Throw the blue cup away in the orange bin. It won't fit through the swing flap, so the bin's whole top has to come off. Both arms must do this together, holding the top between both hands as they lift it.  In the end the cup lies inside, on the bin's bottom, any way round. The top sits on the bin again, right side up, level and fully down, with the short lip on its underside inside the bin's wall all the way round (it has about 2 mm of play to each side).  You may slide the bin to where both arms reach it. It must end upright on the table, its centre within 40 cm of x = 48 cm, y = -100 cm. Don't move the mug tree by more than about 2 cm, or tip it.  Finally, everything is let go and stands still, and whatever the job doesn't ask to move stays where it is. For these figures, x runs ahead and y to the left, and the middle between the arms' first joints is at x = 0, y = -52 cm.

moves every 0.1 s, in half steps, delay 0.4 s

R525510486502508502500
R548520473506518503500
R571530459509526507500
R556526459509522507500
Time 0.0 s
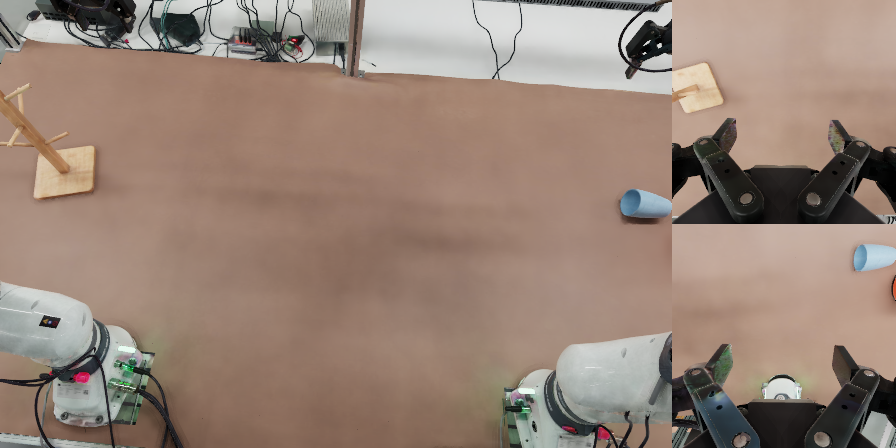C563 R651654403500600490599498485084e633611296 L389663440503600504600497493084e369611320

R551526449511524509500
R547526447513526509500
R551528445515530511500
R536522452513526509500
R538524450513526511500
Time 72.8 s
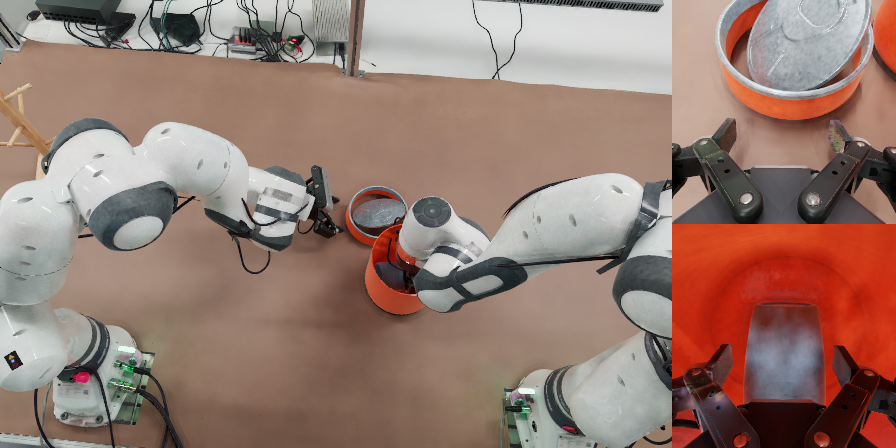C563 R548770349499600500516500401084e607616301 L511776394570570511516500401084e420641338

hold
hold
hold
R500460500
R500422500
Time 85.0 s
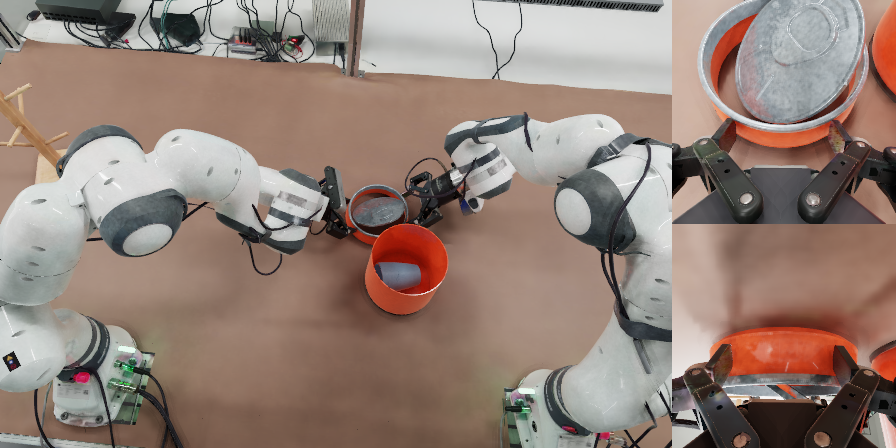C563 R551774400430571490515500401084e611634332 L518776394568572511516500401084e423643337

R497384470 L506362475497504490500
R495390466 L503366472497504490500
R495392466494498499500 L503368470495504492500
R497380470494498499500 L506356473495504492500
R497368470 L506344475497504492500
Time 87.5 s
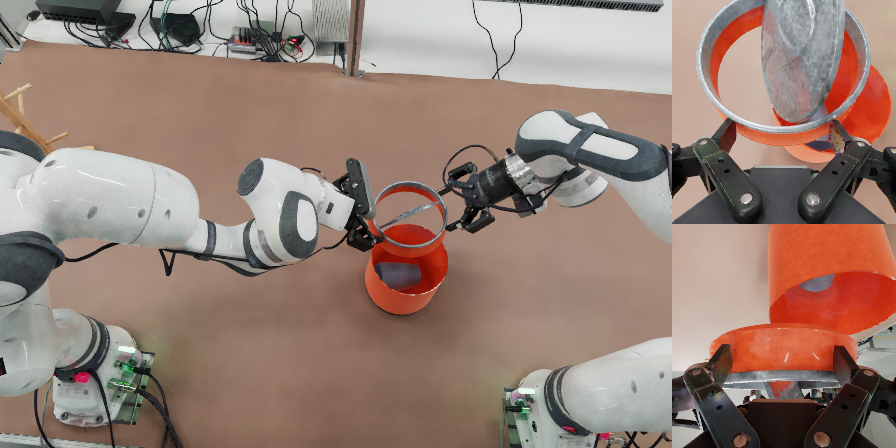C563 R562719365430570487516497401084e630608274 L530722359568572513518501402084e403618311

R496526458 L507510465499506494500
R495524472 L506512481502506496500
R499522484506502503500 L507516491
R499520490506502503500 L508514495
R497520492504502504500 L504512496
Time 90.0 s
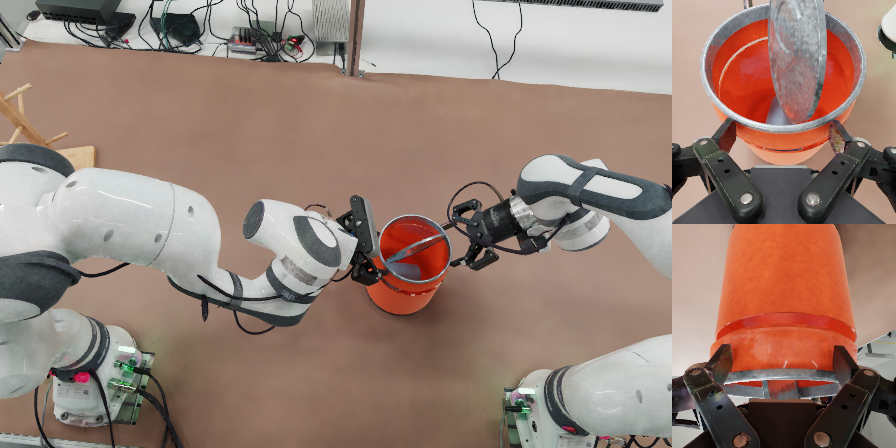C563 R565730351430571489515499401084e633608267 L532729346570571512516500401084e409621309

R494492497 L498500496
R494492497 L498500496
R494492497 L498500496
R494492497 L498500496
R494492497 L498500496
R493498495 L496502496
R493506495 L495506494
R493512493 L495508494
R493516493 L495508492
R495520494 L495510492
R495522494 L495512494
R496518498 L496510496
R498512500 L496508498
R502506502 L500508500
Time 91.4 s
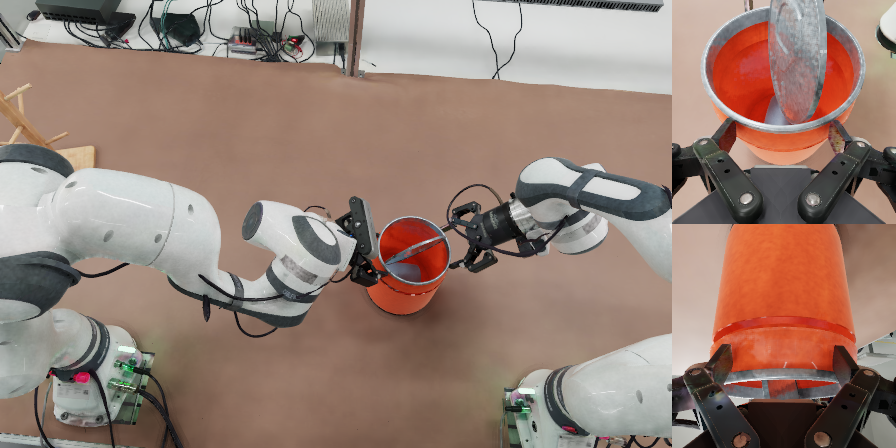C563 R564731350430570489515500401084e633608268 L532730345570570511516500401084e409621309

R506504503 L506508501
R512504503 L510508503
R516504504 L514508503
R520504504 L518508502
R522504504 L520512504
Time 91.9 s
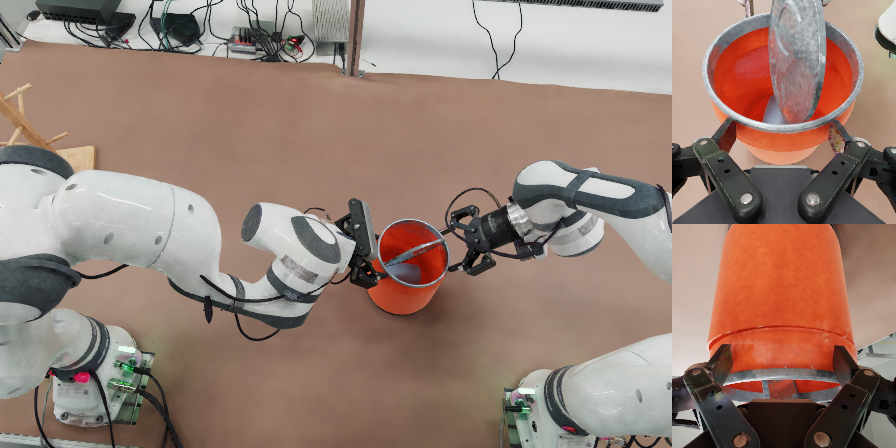C563 R564733350429570489515500401084e632608269 L532730344571570511515500401084e409621308

R520504504 L518514502
R518504502 L514518501
R516504502 L512526501
R516506500 L510532499
R514506501 L510536499
R514506501 L510540499
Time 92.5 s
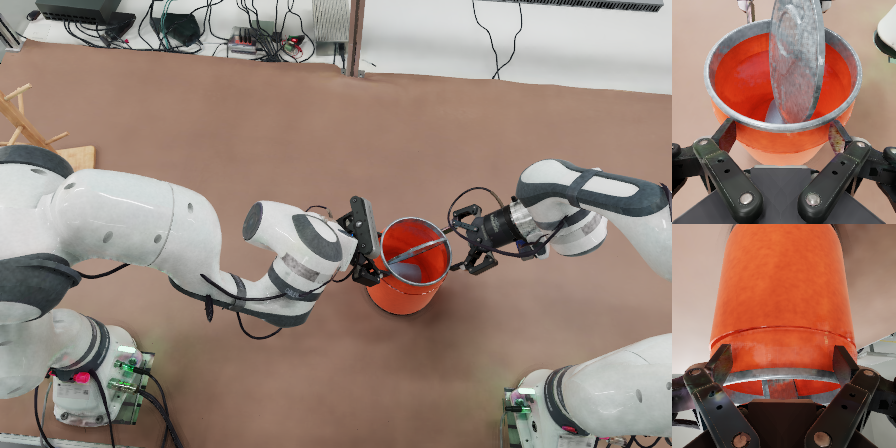C563 R565733350429569490514500401084e633608269 L533728345572569511515500401084e409621309

R514506501 L510544499
R512506501 L508546499
R508506501 L506542499
R504504502 L502536502501498506500
L500534502501498506500
L498536502501498506500
L496536502501498506500
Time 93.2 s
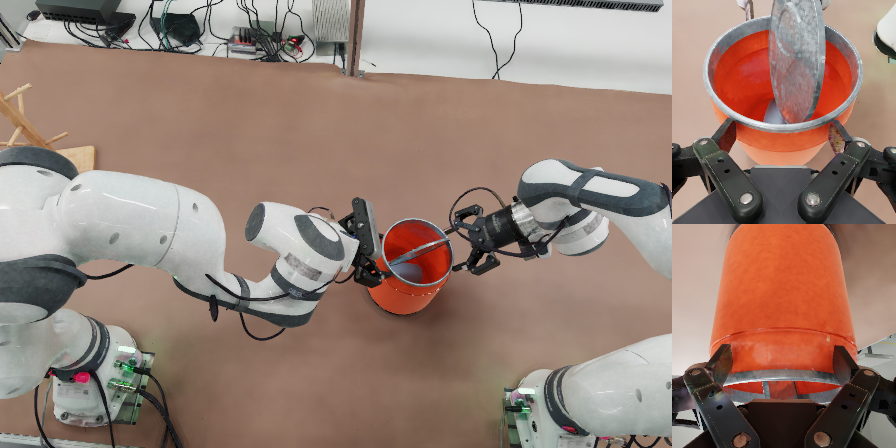C563 R567734350429570489515500401084e632608270 L534730345572569511515499401084e410621308

L496536502501498506500
L498536502501498506500
L498536502501498506500
L498534502501498506500
L498534502501498506500
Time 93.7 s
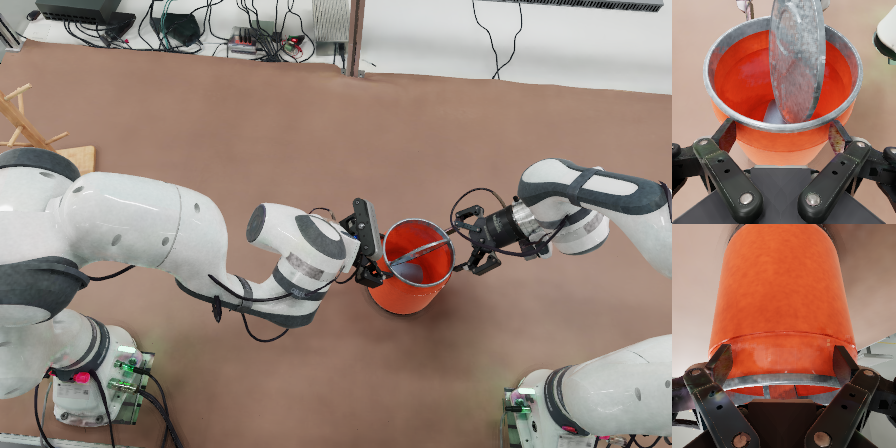C563 R567734350430570488516499401084e632608270 L535730344572568511515500401084e411622308

L498534504501500508500
L498534504501500508500
L498534504501500508500
R500496502 L498530504501500508500
R500496502 L498526504501500508500
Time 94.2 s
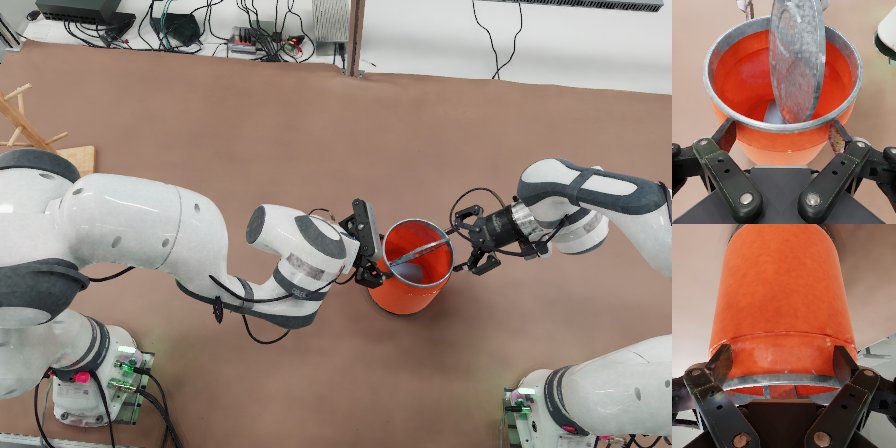C563 R567734350430570488516499401084e632608270 L535730344572568511516500401084e411622308

R500494502 L498522504501500508500
R500492502 L498516502501500508500
R500492502 L498512502499498506500
R500490500 L498508500499498506500
R500492498 L498506498
R500492498 L498504498
R500492498 L498504498
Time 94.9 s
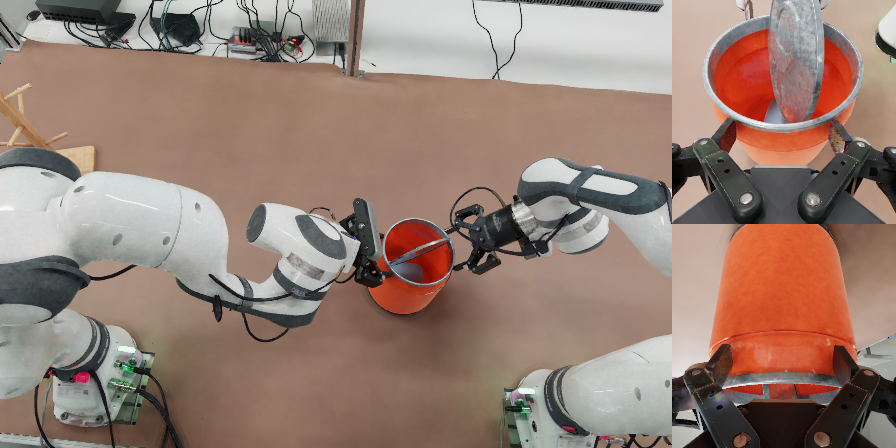C563 R567734350430570488516500401084e632608270 L535731345572569511515500401084e411622309

R500492498 L498504498
R500492498 L498504498
R500492498 L498504498
R500492498 L498504498
R500494498
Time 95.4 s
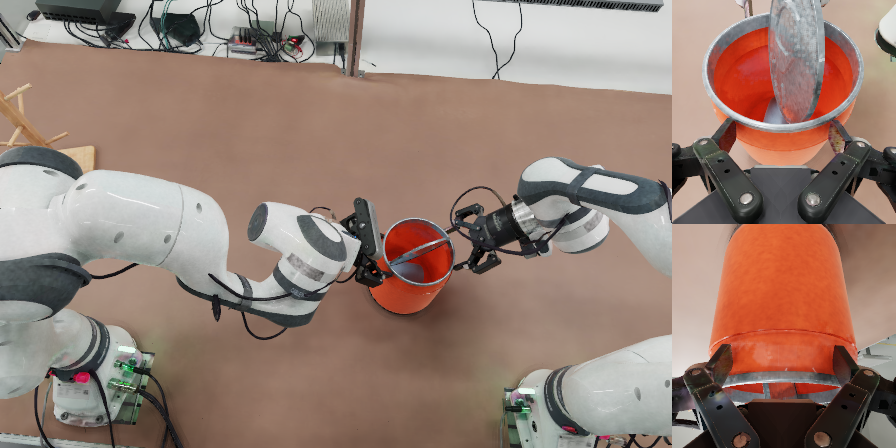C563 R567734351430570488516500401084e632608270 L535731345571569511515500401084e411622309

R500494498
R500494498
R500496498
R500498496
R502500496
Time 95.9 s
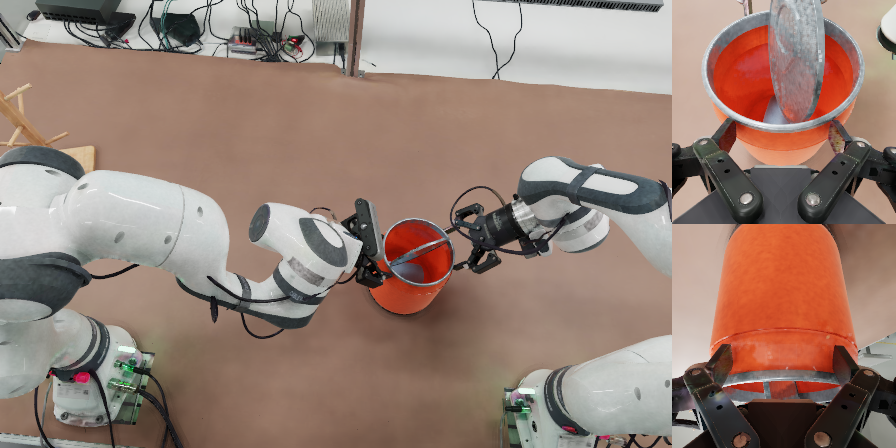C563 R567733351430570488516499401084e632608270 L535731345570570511516500401084e412622309

R502502496 L500496500
R502502496 L500494500
R502502496 L500494500
R502502496 L500494500
R502504496 L500498498
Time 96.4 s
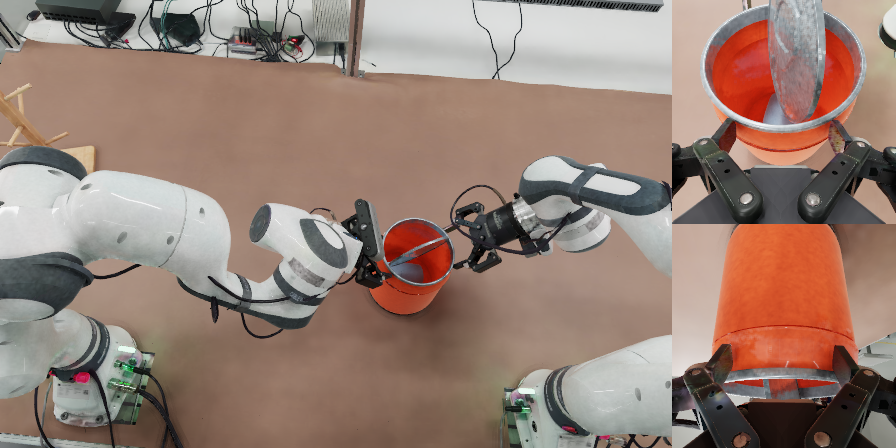C563 R567732351430570489516499401084e632608269 L534732345569571511516500401084e412622310

R500506496 L500502498
R500508496 L498508498
R500508498 L498512498
R498510498 L496516500
R498510500 L494520501
R498510500 L496518500
R498508500 L496514502
R498508502 L498508502
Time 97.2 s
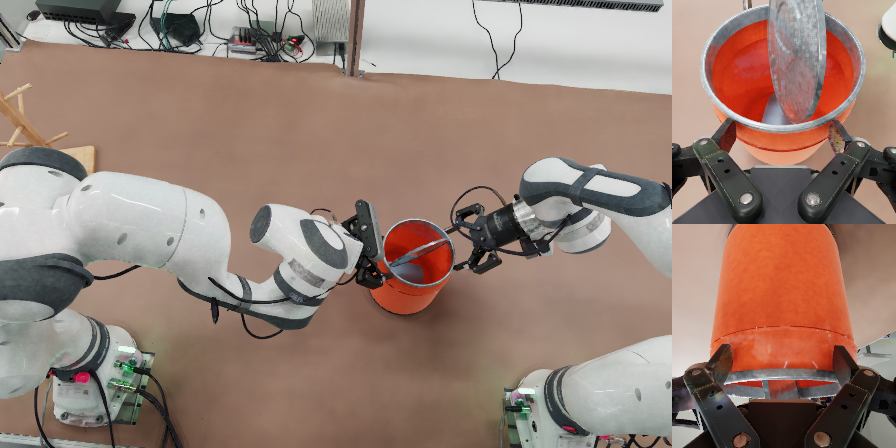C563 R567733350430570488516499401084e632608269 L534732344570571511516500401084e412623309

R498508502 L498508500
R498508502 L498506500
R498508502 L498506500
R498508504 L500506500
R498506504 L500506500
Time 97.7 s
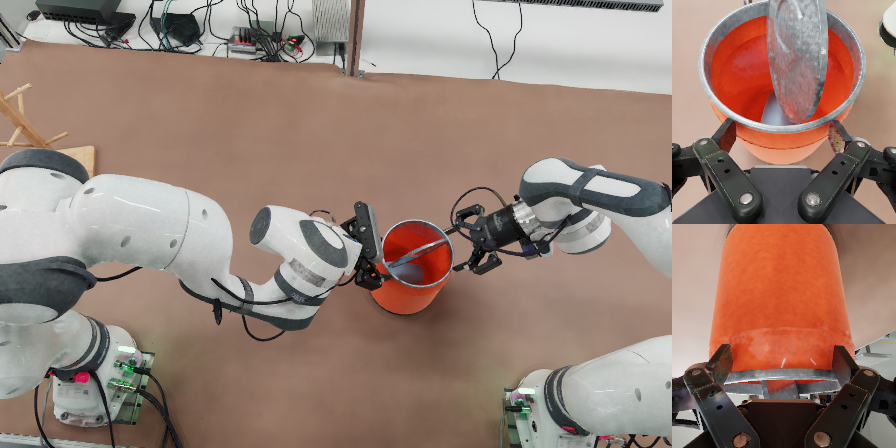C563 R567733350430570488516499401084e632608269 L534734344569571511516500401084e413623309

R498506504 L500504500
R500506504 L500504500
R500506502 L502504500
R500506502 L502504498
R498506502 L502504498
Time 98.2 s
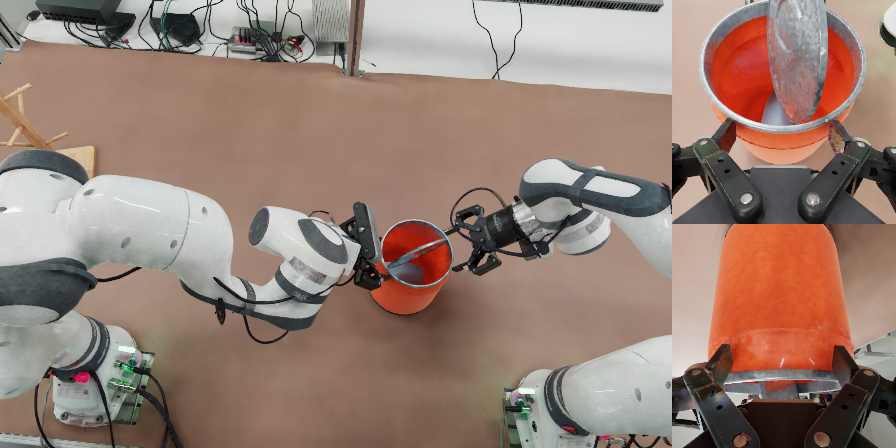C563 R567733350429570488515499401084e632608269 L534734345570571511516500401084e413623308

R498504502 L500504498
L500504498
L500504498
L500504498
L500504498
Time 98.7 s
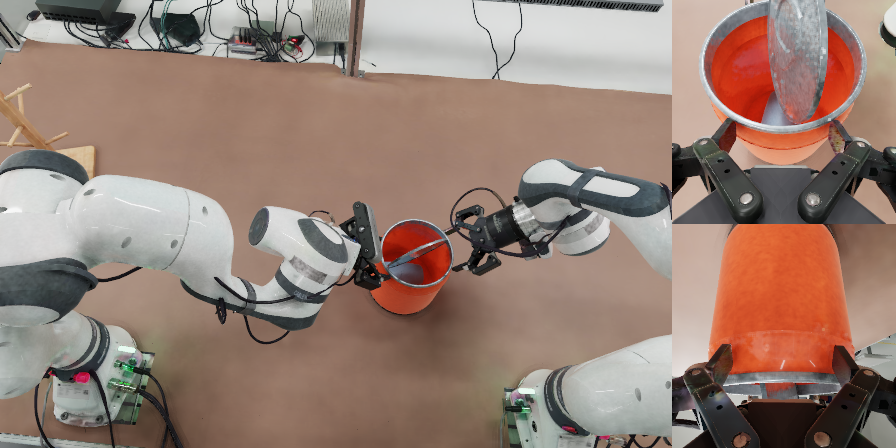C563 R567734350430570489516500401084e632608269 L534734345570570511516500401084e413623308

R498498502 L500504498
R498498502 L500504498
R498498502 L500504498
R498498502 L502504498
R508498503 L489502495
R520498504 L477502494
R545494508 L455500490
R567492512 L432494484
R589466512 L408466483
R599438511 L392430482
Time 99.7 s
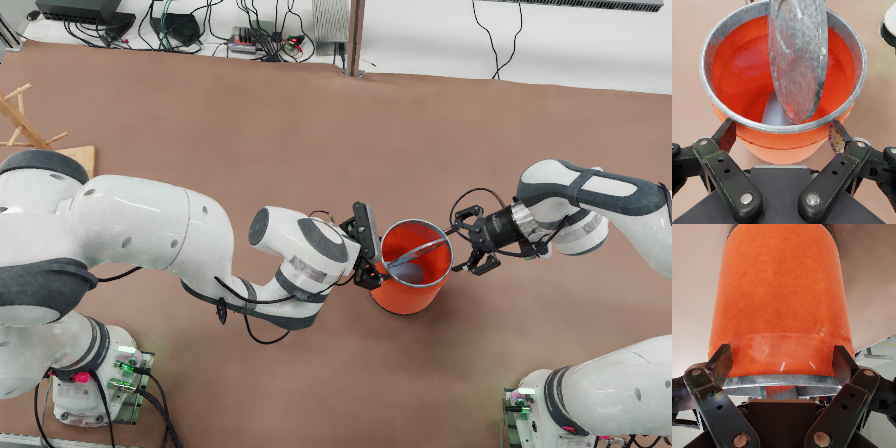C563 R567734350430570489515500401084e632608270 L534734345570570512516500401084e412623308

R599410509 L380396483
R597388505 L374376482
R570408493 L390404486
R545438486 L411438490
R524468478 L433470496
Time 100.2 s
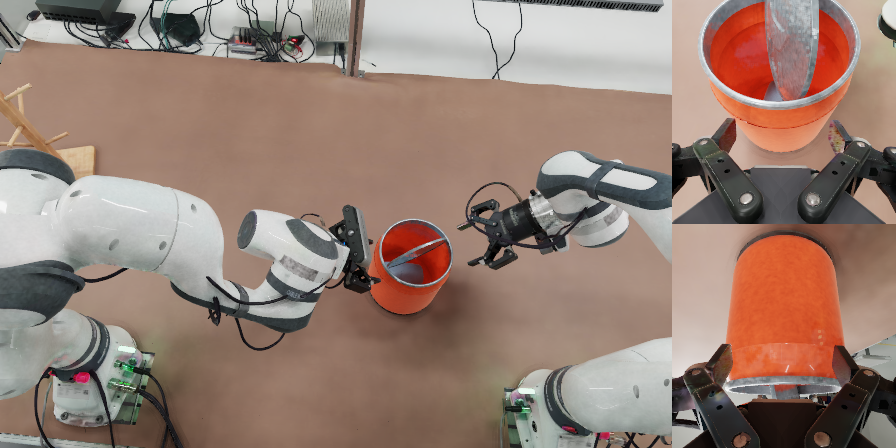C563 R580730354430570488517500401084e634608268 L526732343570570511515500401084e406619306

R516488474495500494500 L454488502
R516494474495500494500 L467494507
R516496474495500494500 L471494507
R514492479 L472490507
R510492483 L478486504
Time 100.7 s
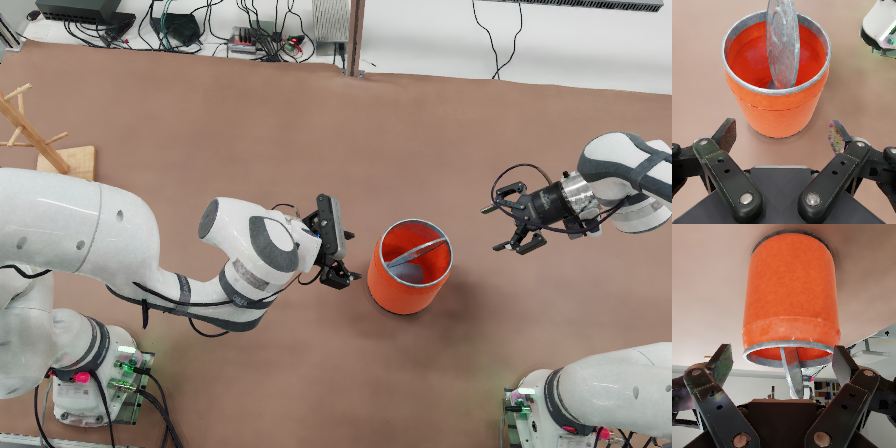C563 R586719357428569490516502401084e636609261 L517720340571570510515499401084e392612304

R507494487 L486484501
R503496492 L494488499
L498496500
hold
R498504504 L504506502
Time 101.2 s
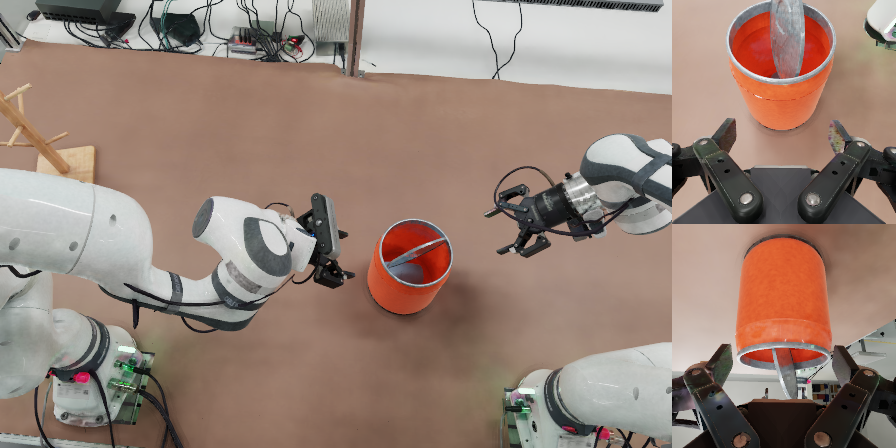C563 R588719354430570488516500401084e636610259 L513720341570571511516500401084e390612304

R498504504 L506506501
R498504504 L506506501
R498504504 L506506501
R501504506 L506506501
R501504506 L506506501
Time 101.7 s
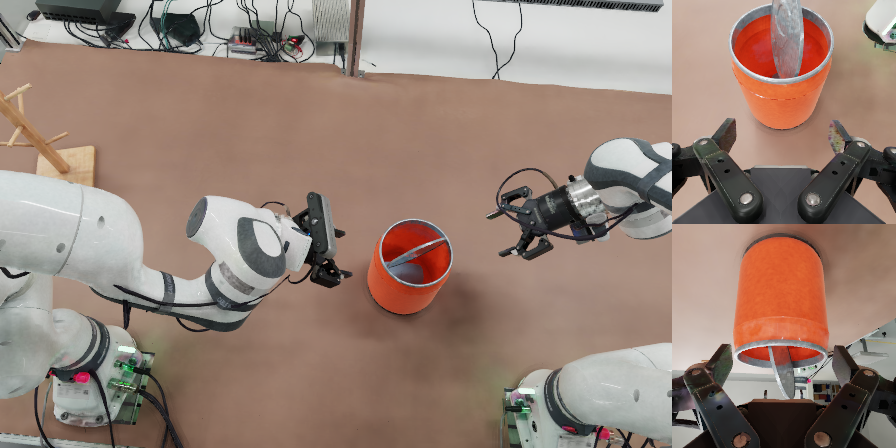C563 R588718353430570489516500401084e636610256 L512719341570571511516500401084e388611303

R501504506 L506506501
R501504506 L506504501
R501504506 L506504501
R501504506 L506502501
R501502506 L506500501
R501500506 L504498502
R501500506 L502498502
R501498506
R500498504
hold
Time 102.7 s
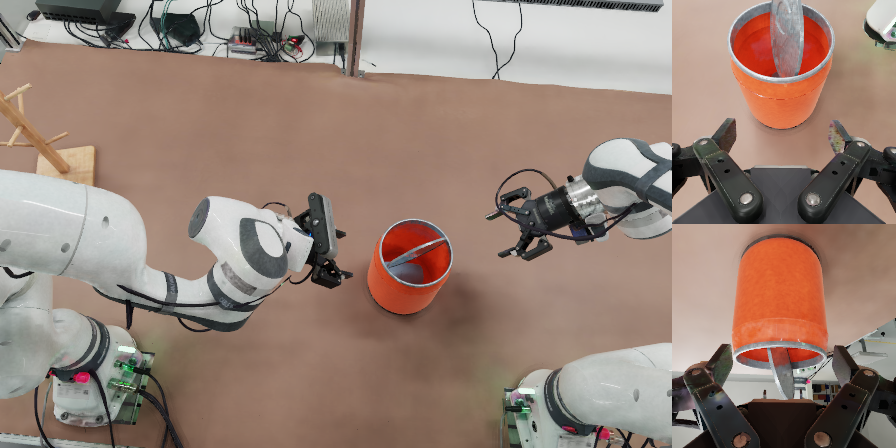C563 R588719353430570488516500401084e636610257 L513720341570571511516500401084e389611303

hold
hold
hold
hold
hold
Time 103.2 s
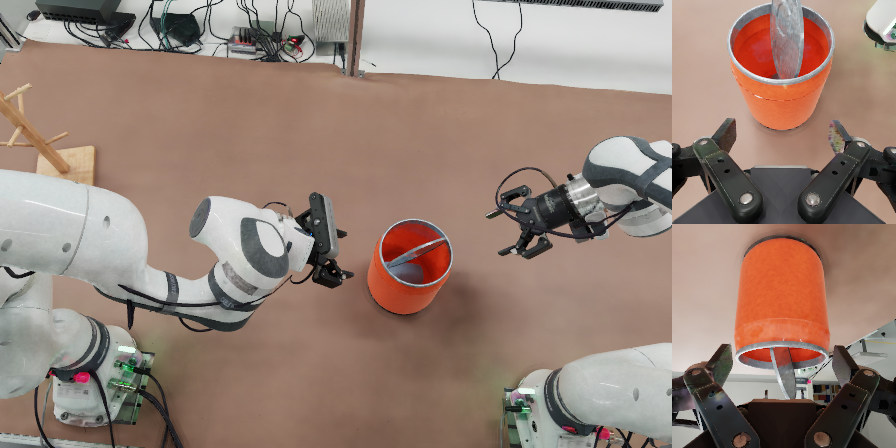C563 R588719354430570488516500401084e636610257 L513719341570571511516500401084e389611303

hold
hold
hold
hold
hold
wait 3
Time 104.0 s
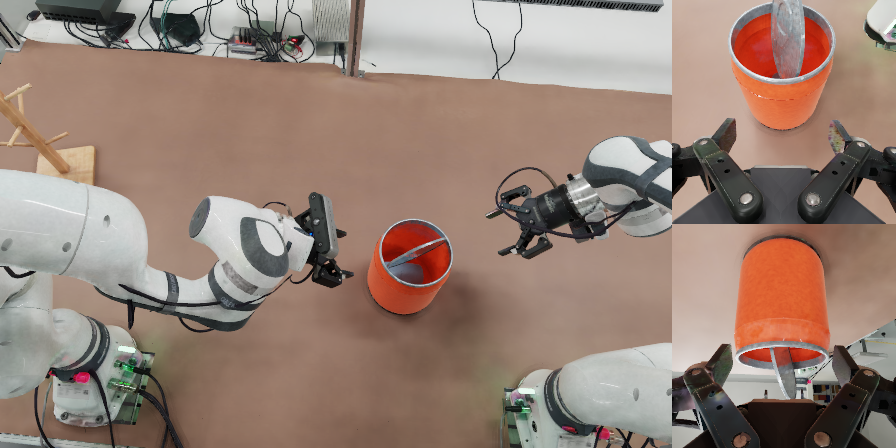C563 R588719354430570488516500401084e636610257 L513720341570571511516500401084e389611303

done
